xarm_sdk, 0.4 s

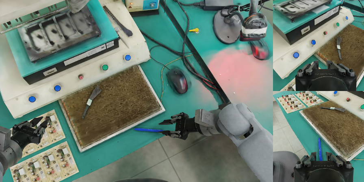R 319 -79 51, 12 70 -71, 99 -16 0, 28. L 340 321 143, 65 -24 -72, -35 -94 -1, 23. Camera 88 16 1037, 36 -1 -93, -3 -100 0
right.set_servo_cartesian([319.0, -79.2, 51.5, 179.6, -44.8, 81.0])
right.set_gripper_position(236)
left.set_servo_cartesian([339.5, 321.5, 143.0, -179.4, -44.0, -20.8])
left.set_gripper_position(192)

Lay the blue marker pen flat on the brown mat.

right.set_servo_cartesian([321.4, -65.1, 36.5, 179.6, -44.4, 83.0])
right.set_gripper_position(230)
left.set_gripper_position(190)
